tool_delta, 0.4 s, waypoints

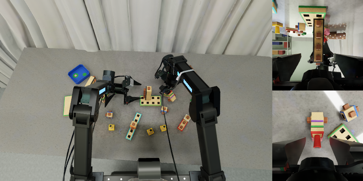R 172 849 410, 3 100 -4, -72 -1 -70, 53. L -1 819 388, 97 26 -1, 1 2 100, 82. Camera 936, -2 90 43, 100 2 0

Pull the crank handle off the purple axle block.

R500500527500501500501 L500500500500500500501
